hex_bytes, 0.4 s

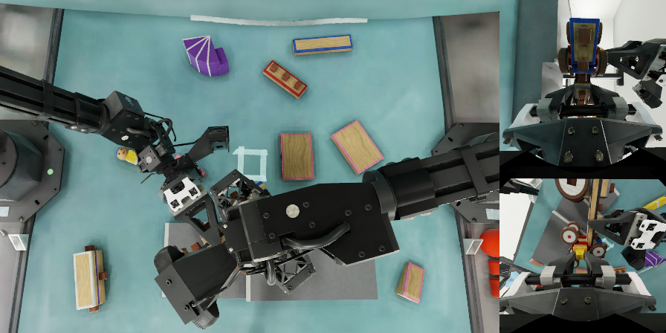R 24 488 13, 4 100 2, -61 1 79, 20. L -49 542 0, 57 3 -82, 3 -100 -1, 31. Camera 668, 1 98 21, 100 -1 0

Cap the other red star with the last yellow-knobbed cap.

8018018168027F6805FFF800800800800800800FF6
